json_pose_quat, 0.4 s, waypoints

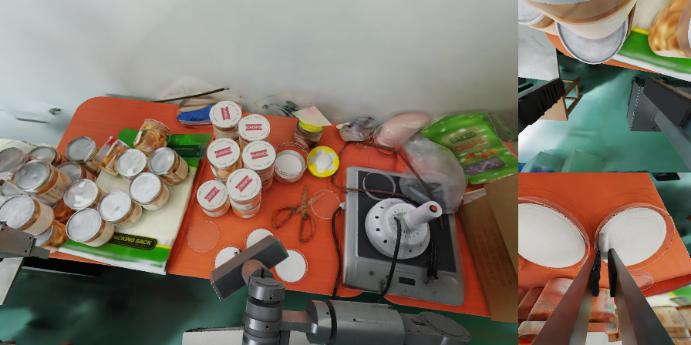R 400 40 29, 32 19 -93, -50 87 0, 8. L 405 537 119, -2 0 -100, 1 -100 0, 96. Camera 289 2 781, 42 -3 -91, -4 -100 1
{"right": {"position": [0.400, 0.040, 0.029], "rotation": [0.183, -0.253, 0.949, 0.050], "gripper": 0.008}, "left": {"position": [0.405, 0.537, 0.119], "rotation": [0.001, -1.000, -0.006, 0.012], "gripper": 0.096}}

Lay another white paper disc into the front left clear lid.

{"right": {"position": [0.401, 0.040, 0.041], "gripper": 0.014}}
